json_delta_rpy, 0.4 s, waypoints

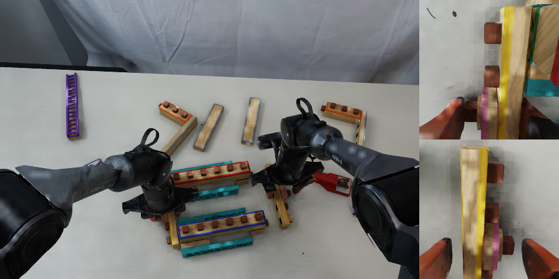R 337 -168 35, -10 -2 -99, 25 -97 0, 56. L 271 107 22, -2 -2 -100, 24 -97 1, 42. Camera -7 -9 758, 55 3 -83, 5 -100 0

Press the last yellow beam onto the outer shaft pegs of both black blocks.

{"right": {"position": {"x": -49.6, "y": -14.4, "z": 52.5}, "rotation": {"roll": 1.6, "pitch": -0.8, "yaw": -22.6}, "grip": 0.57}, "left": {"grip": 0.00}}
